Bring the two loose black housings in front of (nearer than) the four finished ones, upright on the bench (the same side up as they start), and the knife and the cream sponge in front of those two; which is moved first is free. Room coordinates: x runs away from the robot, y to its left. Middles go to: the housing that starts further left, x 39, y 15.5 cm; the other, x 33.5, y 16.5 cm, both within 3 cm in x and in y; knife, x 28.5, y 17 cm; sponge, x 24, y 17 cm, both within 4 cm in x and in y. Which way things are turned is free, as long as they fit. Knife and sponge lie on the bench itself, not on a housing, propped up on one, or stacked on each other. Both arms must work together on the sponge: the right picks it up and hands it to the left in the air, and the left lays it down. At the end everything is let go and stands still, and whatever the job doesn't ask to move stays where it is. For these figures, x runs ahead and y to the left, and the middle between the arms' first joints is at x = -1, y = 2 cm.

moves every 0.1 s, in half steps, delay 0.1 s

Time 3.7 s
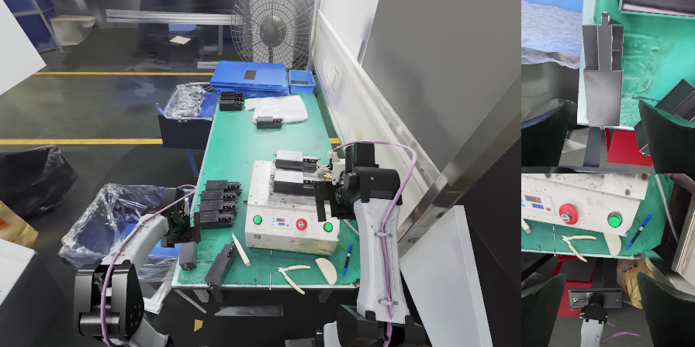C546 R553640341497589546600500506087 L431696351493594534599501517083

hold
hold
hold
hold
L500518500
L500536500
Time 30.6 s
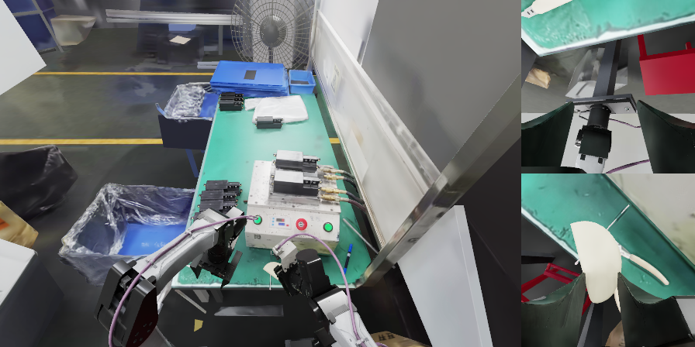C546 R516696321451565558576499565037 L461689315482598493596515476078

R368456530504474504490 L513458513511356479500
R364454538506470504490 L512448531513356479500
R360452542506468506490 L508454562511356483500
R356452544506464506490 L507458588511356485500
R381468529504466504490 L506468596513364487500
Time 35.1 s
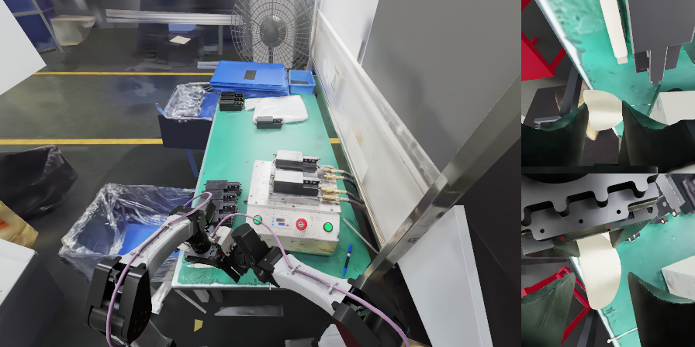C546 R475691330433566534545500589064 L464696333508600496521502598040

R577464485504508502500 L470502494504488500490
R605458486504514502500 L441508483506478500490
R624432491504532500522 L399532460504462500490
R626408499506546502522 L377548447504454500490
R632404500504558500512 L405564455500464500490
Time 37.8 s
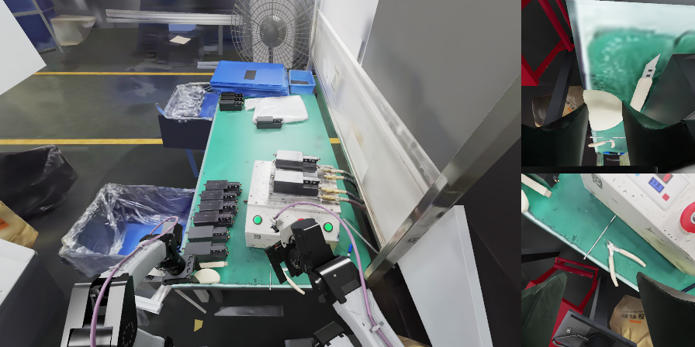C546 R519667323462572558583499555086 L443711325508600500494501600040

L500522496
L500516498
L500512498
L500506498500498500517
L500502498500498500517
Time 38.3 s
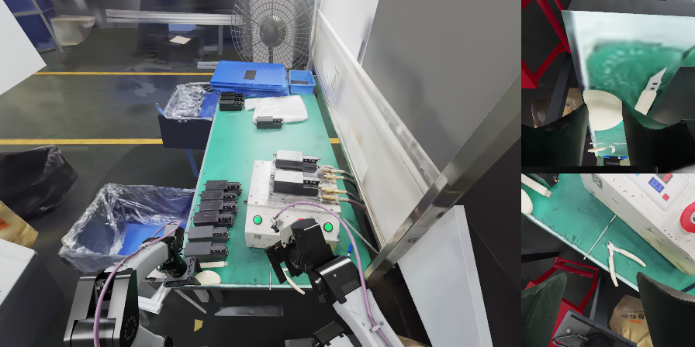C546 R519667323462572558583499555086 L443715325508600499494501600040

L500500500500498500515
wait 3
L499476512506500502500
L499452524510500501500
L496412532516500503500
L494376540520502503500
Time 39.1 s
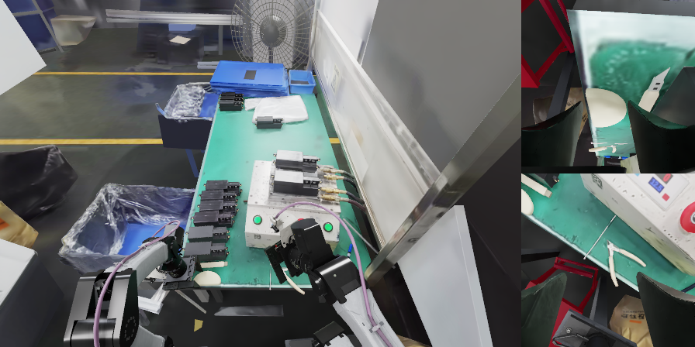C546 R519667323462572558583499555086 L443713325508600498494502600056

L468368532519518517500
L441378519514534529500
L408396505513552545532
L390406496513566557532
L397430488509564554518
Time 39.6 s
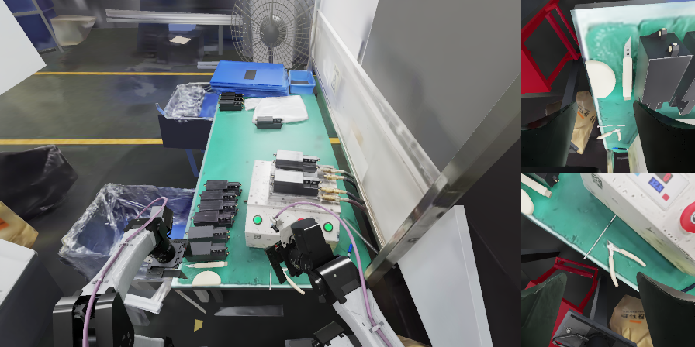C546 R519667323462572558583499555086 L435692327497600503508497600078

L411450483505558546500
L441470485500538532500
L465476490499524520500
L480478495503514514500
L486478499505508510500
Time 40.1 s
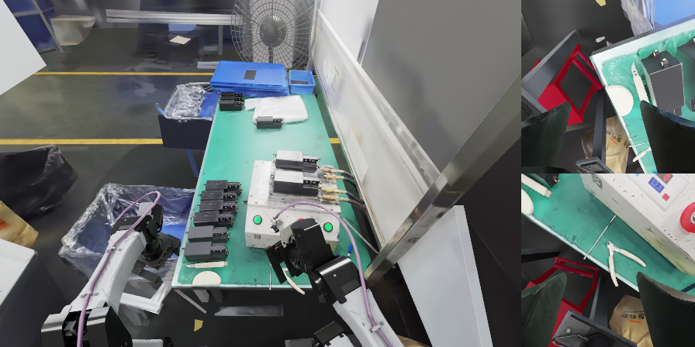C546 R519667323462572558583499555086 L424687325479598507534500594087

L490478499504506508500
L490478499504504508500
L492480502504502506500
L494486506
L498492504
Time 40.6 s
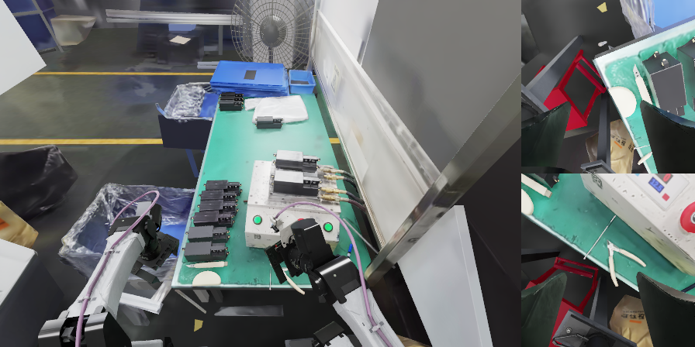C546 R519667323462572558583499555086 L422685325476597509536500593087

hold
hold
hold
hold
hold
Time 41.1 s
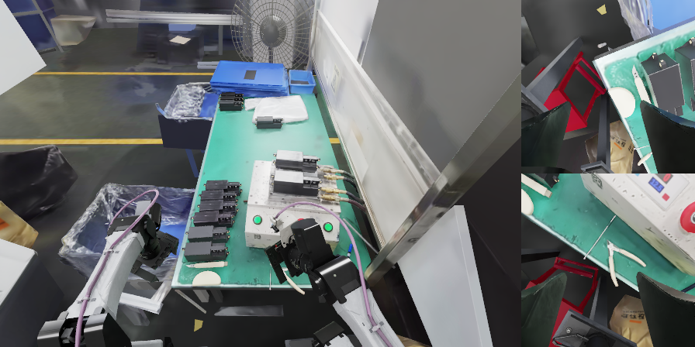C546 R519667323462572558583499555086 L422684325475596509537500593087

hold
hold
hold
hold
hold
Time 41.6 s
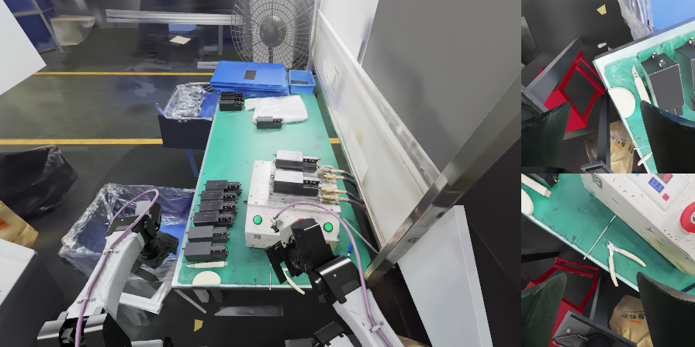C546 R519667323462572558583499555086 L422684325475596509537500593087

hold
hold
hold
hold
hold
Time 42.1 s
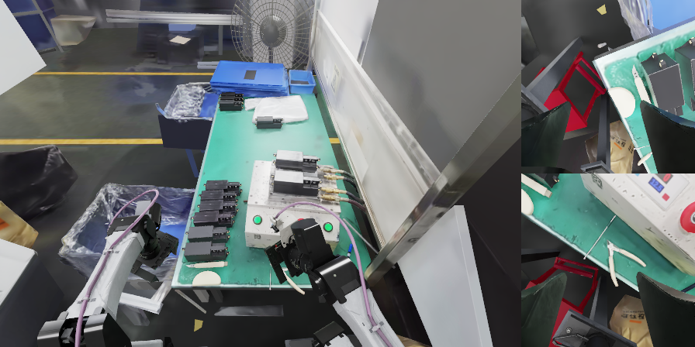C546 R519667323462572558583499555086 L422684325475596509537500593087

done
